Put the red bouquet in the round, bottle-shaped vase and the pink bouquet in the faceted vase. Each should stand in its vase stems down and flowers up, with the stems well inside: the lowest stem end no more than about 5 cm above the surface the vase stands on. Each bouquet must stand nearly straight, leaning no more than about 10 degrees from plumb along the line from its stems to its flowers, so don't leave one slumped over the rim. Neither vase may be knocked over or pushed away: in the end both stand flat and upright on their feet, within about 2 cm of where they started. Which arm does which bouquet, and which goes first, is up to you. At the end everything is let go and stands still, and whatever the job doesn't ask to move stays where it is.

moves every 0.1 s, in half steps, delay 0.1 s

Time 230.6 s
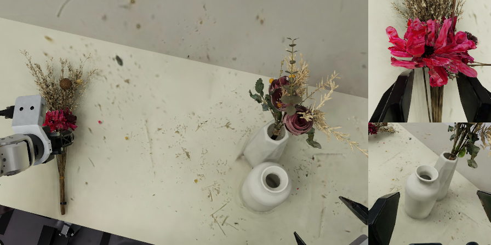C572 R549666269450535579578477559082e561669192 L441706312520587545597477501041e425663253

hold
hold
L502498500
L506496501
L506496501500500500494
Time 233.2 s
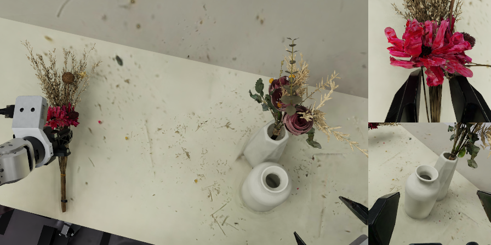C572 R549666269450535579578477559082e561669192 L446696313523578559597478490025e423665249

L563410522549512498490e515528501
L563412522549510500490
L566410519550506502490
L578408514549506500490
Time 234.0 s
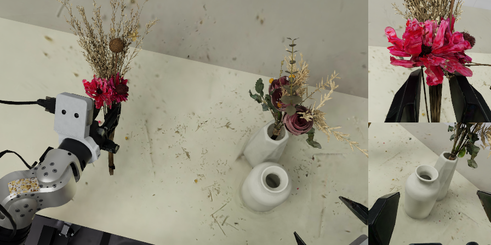C572 R549666269450535579578477559082e561669192 L476666316537534587593485466025e432672254

L600422471542508496490
L600426465542506496490
L586438464536504497490
L572448468530504497490
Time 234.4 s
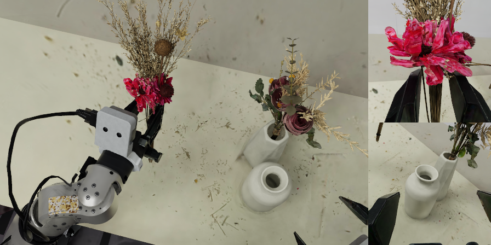C572 R549666269450535579578477559082e561669192 L494652311543511589590490457025e442674260

L565456470526504498490
L544470479518502498490
L544472477518500498490
L551468471520500497490
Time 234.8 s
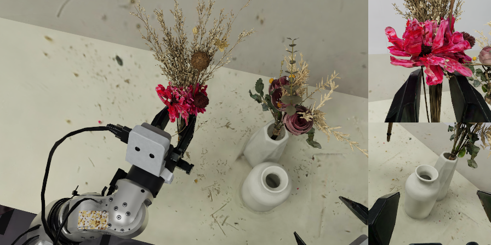C572 R549666269450535579578477559082e561669192 L503647306545500589589494455025e451674263

L565458463526504496490
L543470475518500498490
L543474473517500496490
L550472467517500496490
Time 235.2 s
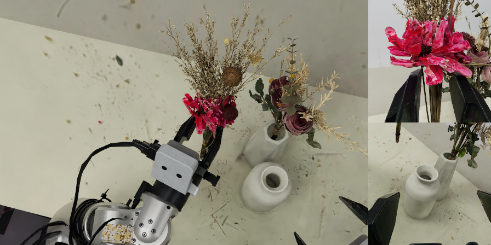C572 R549666269450535579578477559082e561669192 L512641301548489587587497451025e459674265

L562466460521502495490
L544476471516500496490
L544482471516498498490
L549480465517500496490
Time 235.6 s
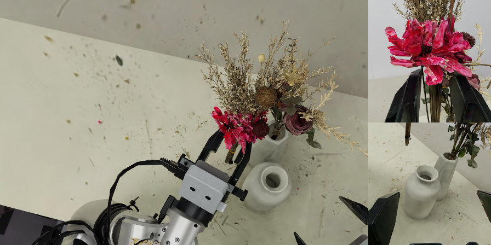C572 R549666269450535579578477559082e561669192 L521637295549480585587500450025e467672265

L556476461519502495490
L544482469516500496490e545502483
L536486472514498497490e539506482
L529490476513498495490
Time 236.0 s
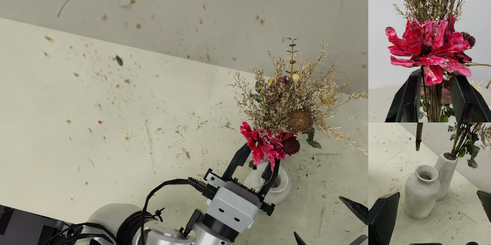C572 R549666269450535579578477559082e561669192 L530634289550472582585502448025e473672264

L524494482512498497490
L522490480509500496490
L520488481509502496490
L517490484507502496490
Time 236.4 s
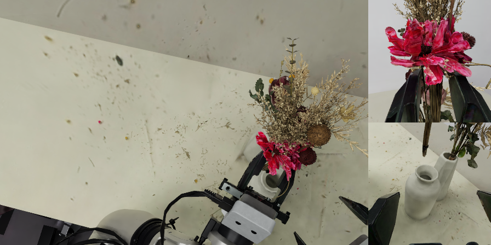C572 R549666269450535579578477559082e561669192 L534634287550469581586503448025e477672262

L515490484507500496490
L517488484507502496490e517504487
L515488484509500496490e517506485
L508490490507500496490
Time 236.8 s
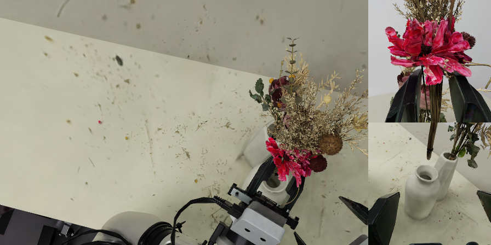C572 R549666269450535579578477559082e561669192 L537633285551467579585504447025e478672261

L503494495
L501496494
L501496494
L501496494
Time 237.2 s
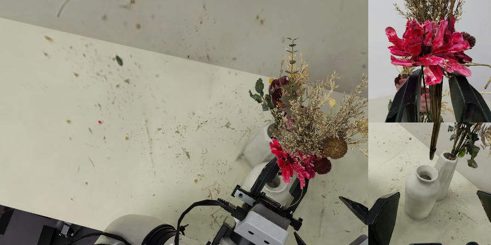C572 R549666269450535579578477559082e561669192 L537633284550465579585505448025e479673260

L499494494
L499496496
L499498496
L501498496
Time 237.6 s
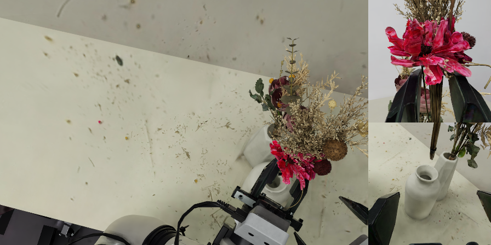C572 R549666269450535579578477559082e561669192 L537633284550464579585504448025e479673260

hold
hold
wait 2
R506496490 L500518498
R512492481 L501536494
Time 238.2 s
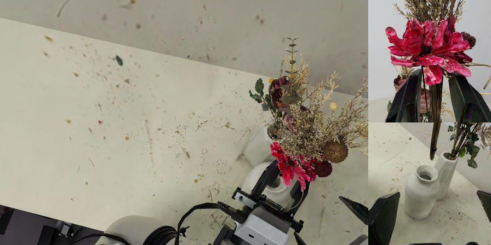C572 R550666268450535579578477559082e561669192 L537633284550464579585504448025e478674260

R518488473 L502560493500498500490
R518484473 L503572497
R514486482 L504580501500498502490
R506492490 L503580505500498500490
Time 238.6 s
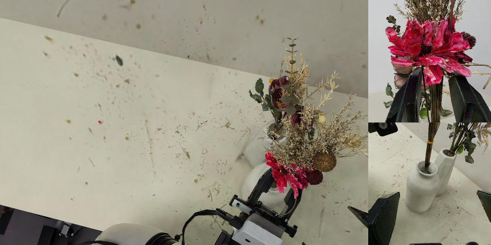C572 R552664264451536579578477559082e560668190 L537646283549465580586504449025e475679257

R501496498 L503564505
L503564503
L502560501
L504560501
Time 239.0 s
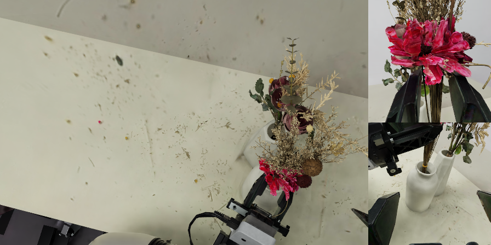C572 R553664264451535579578477558082e560668189 L537658284548466581586503450025e471683254

L502536501e498514482
L502530500e498512482
L502526500
L502526501
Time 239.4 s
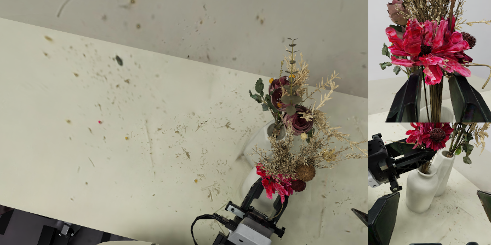C572 R553663264450535579578477559082e560668189 L538664285548465580586504450025e470685251

L502526500
L501522498
L501520498
L501518498
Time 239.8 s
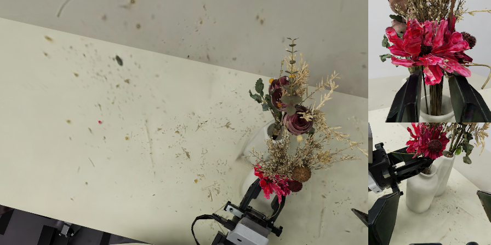C572 R553663264450535580578477559082e560668189 L538668285548465580586504450024e470686250

L503518497
L503518497
L503512497
L501508498
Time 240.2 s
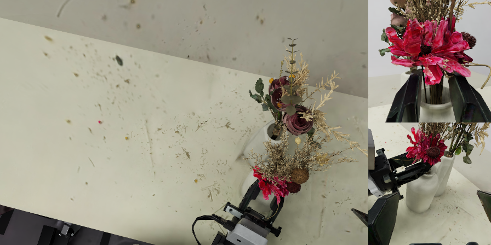C572 R553663264450535580578477559082e560668189 L538671285548465580586504450024e470686249

L501504498
L501504498
L501504498
L501504498
L501504498
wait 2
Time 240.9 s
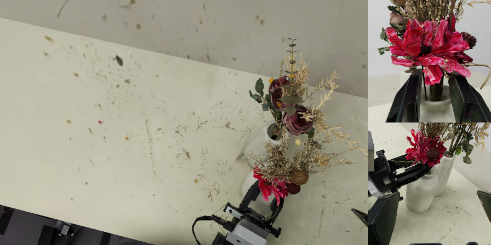C572 R553663264450535580578477559082e560668189 L538671285549465580586503449024e470686249

hold
hold
L500500500500498500535
L500500500500498500535
L500500500500498500528
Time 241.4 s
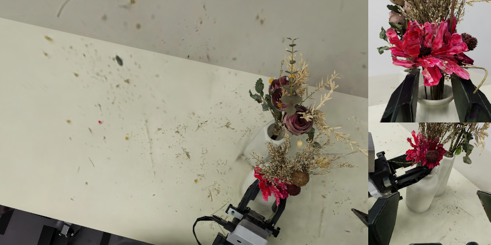C572 R553663264450535580578477559082e560668189 L538671285549465580586504449050e470686249

L498498500500500500508
hold
hold
hold
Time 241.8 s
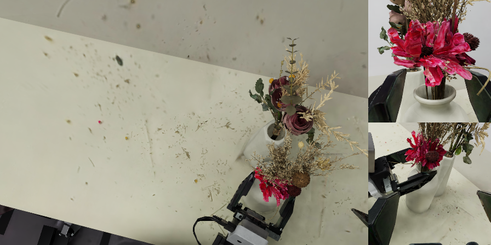C572 R553663264450535580578477559082e560668189 L538671285548465580586504450058e470686249

L487502483
L476504463
L482500467
L484494469504516499500
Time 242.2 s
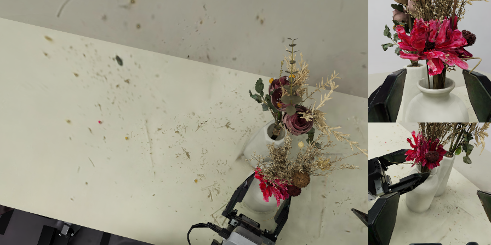C572 R553663264450535580578477559082e560668189 L535672281549466581586504450058e466687248

L483496471502530500500
L486498477500524500500
L491496473497526497500
L488500478497526497500
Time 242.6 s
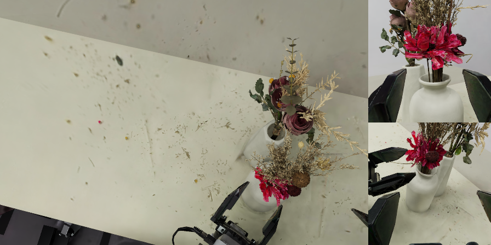C572 R553663264450535580578477559082e560668189 L533672277559465573579505439058e459687249

L485500479498526499500
L489498480497522497500
L490498484497520497500
L490500486498518499500
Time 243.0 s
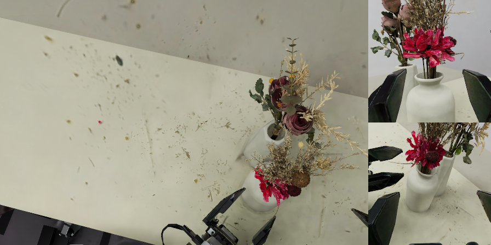C572 R553663264450535580578477559082e560668189 L530672274568464564570505429058e454686251

L489502488498518499500
L488500486498518499500
L489500490498514499500
L495500495498508499500
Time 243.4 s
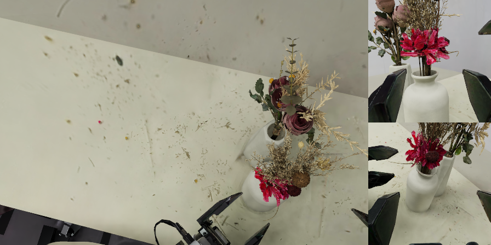C572 R553663264450535580578477559082e560668189 L528672272574465557562505422058e450685252

hold
hold
hold
hold
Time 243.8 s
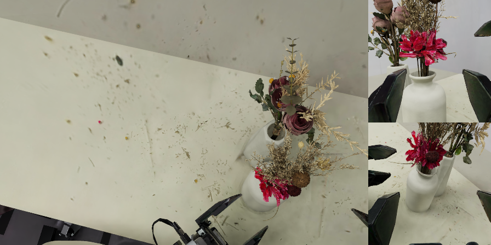C572 R553663264450535580578477559082e560668189 L528672271575464556561504421058e449684252

hold
hold
hold
hold
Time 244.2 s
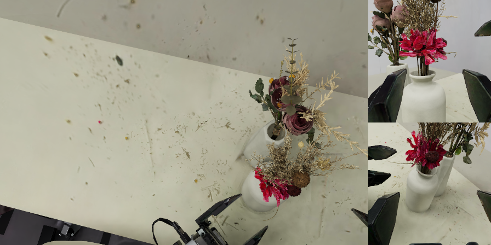C572 R553663264450535580578477559082e560668189 L528672271575465556561503421058e449685252

hold
hold
hold
hold
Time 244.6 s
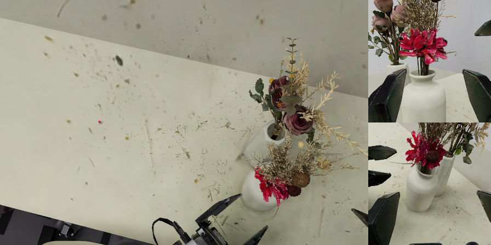C572 R553663264450535580578477559082e560668189 L528672271575465556561504421058e449685252

hold
hold
